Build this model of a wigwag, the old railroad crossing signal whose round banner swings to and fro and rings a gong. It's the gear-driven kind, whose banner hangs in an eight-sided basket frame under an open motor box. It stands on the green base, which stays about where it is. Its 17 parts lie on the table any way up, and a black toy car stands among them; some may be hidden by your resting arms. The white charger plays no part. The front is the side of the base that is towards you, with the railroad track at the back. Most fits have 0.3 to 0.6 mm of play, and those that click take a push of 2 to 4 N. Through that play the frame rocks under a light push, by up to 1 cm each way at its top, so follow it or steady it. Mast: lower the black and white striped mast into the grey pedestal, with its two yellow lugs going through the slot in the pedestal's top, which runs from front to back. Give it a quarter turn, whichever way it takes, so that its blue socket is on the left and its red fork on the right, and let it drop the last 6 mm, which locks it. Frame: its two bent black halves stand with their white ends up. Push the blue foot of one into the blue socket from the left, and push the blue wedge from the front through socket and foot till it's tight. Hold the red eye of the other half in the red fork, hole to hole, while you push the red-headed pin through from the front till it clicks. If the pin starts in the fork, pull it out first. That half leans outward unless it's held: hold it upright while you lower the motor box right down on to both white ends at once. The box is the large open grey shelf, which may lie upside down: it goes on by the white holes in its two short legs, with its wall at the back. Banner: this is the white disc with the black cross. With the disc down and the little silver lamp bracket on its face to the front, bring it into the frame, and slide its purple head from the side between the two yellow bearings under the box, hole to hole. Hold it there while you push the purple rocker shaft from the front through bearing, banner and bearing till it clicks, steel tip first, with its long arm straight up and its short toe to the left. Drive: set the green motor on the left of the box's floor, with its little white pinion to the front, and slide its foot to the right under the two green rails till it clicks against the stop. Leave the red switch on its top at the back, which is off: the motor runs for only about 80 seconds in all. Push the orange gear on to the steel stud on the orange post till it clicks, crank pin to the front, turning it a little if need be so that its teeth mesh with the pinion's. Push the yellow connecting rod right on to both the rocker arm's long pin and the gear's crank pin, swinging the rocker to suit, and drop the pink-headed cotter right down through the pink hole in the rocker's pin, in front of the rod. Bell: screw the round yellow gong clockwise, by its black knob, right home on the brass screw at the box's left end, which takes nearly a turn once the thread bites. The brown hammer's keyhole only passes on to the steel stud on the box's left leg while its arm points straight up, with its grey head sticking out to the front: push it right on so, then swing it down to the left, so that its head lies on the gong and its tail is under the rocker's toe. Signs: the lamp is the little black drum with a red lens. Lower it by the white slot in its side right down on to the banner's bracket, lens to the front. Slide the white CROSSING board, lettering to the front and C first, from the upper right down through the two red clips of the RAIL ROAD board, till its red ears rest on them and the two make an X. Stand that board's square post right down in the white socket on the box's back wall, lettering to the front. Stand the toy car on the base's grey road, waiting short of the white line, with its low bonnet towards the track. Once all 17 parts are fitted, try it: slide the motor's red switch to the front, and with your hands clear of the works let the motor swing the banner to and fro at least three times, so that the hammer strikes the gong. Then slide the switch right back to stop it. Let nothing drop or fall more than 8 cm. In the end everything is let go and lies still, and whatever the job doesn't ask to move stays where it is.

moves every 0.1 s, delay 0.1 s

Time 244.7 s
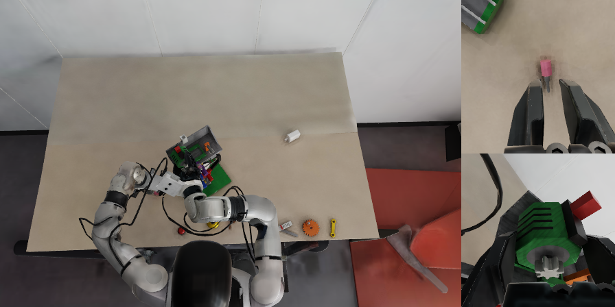C567 R467705333467528590557430542052e524699293 L437762324516598494467500405015e424704282

R502504500e503497500
R502504500e503497500
R501504500
R499503499
hold
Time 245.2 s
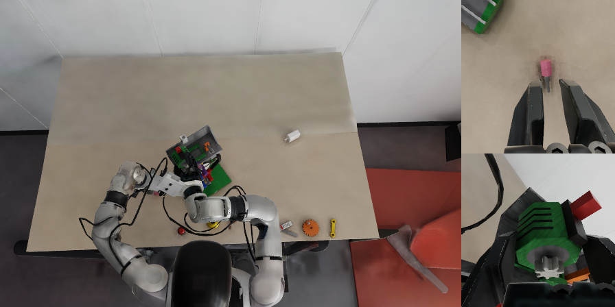C567 R467706333467528590557430542052e524698293 L437762324516598494467500405015e424704282

hold
R501501500
R502500501
R502499501
hold
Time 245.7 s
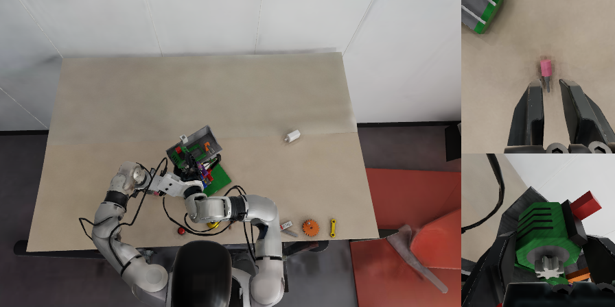C567 R467706333467528590557430543052e524698293 L437762324516598494467500405015e424704282

R501499501
R501499501
R502499502
R502499502
R503499502
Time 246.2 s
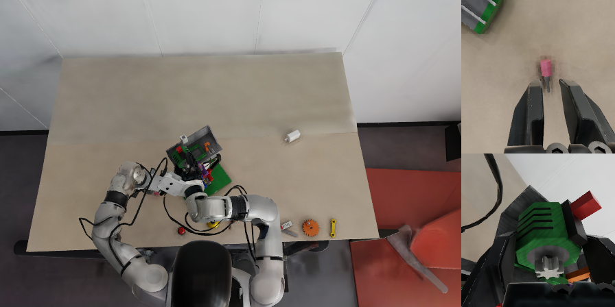C567 R468706333467529590557430543052e525698293 L437762324516598494467500405015e424704282

R502499502
R503499502
R503499503
R504499503
R504499504
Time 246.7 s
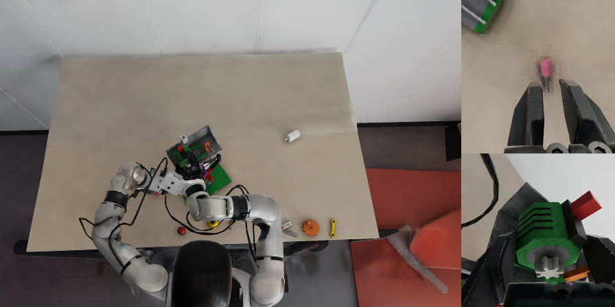C567 R468706334467529590557430543052e526698293 L437762324516598494467500405015e424704282

R505499504
R506499505
R506499505
R507499506
R508500506
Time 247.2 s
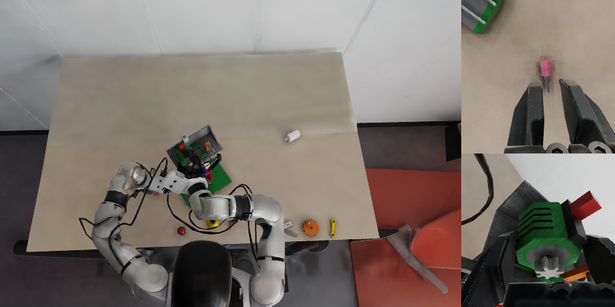C567 R469706334466529589557431544052e528698293 L437762324516598494467500405015e424704282

R509500507
R510500508501503499490
R511499509501503499490
R512499509501503499490
R513500510502503498490
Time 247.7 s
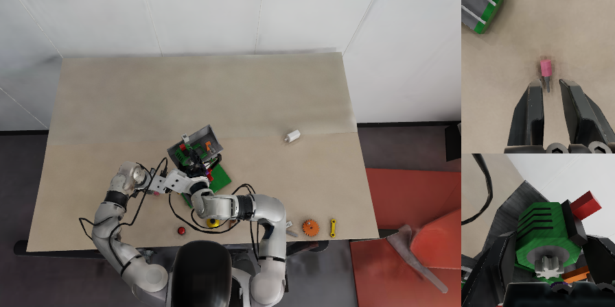C567 R470706335464530588556431546052e530697292 L437762324516598494467500405015e424704282

R512499509502503498490
R511499509502504498490
R512499509502504499490
R513499509502504499490
R500500500500500500490
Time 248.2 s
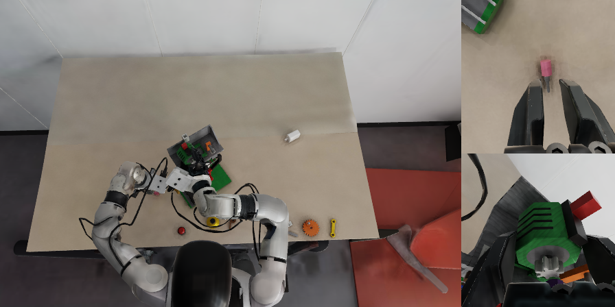C567 R471706336463529588556432547052e531697292 L437762324516598494467500405015e424704282

R500500500
R502500501
R502500501
R503500502
R504500503500502500490
R505500504500504500490
R507500505500506500490
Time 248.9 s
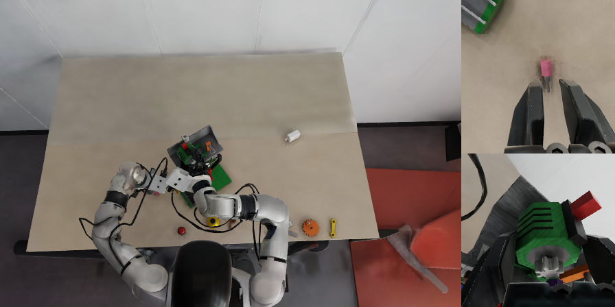C567 R471706336463529588556431546052e531697292 L437762324516598494467500405015e424704282

R508500506501507500490
R509499506501505500490
R509499506501503500490
R509499507
R509499507
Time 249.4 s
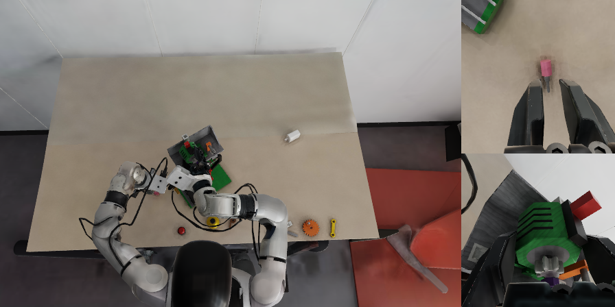C567 R473706337467529590558431543052e531698292 L437762324516598494467500405015e424704282

R507499505
R506499505
R504499504
R505499504
R505499504
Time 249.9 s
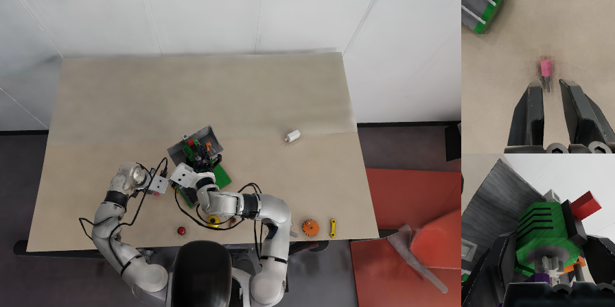C567 R475706339468529590559431543052e532697292 L437762324516598494467500405015e424704282

R505499504
R505500504
R505499504
R505499504
R505500504
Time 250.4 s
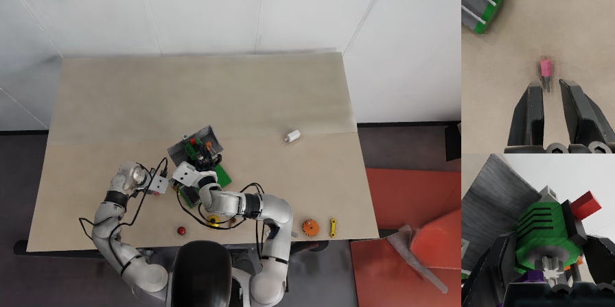C567 R476706339468529590559432543052e534697292 L437762324516598494467500405015e424704282

R505499504
R505499504
R506499504
R507499505
R507499505
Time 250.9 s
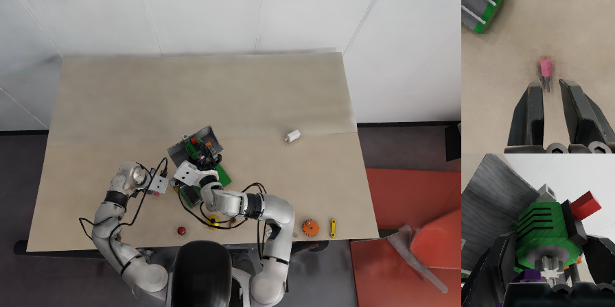C567 R477706340467529590559432544052e535697292 L437762324516598494467500405015e424704282

R507499506
R507499505
R507499505502503500490
R507499505502503499490
R507499505501503499490
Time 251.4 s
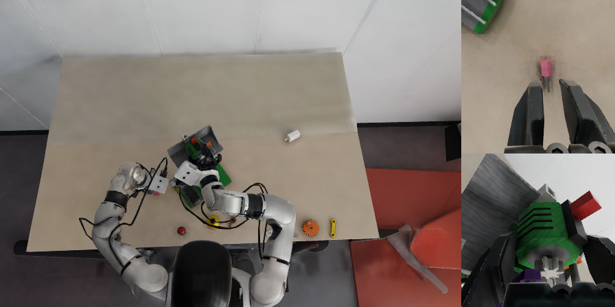C567 R477706340466529589559432544052e536697291 L437762324516598494467500405015e424704282

R506499504501503499490
R506499504
R505499504
R505499503
R504499503501501500514
R503500502500501500508
R503500501500501500506
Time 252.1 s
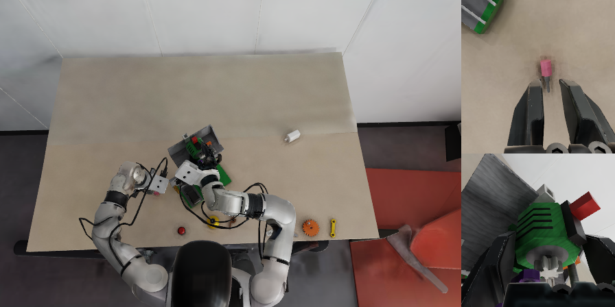C567 R478706341467528590559432543058e536697291 L437762324516598494467500405015e424704282

R500503500
R500503499
R501503500
R500503499
R500503499
R500503500
R500503500
hold
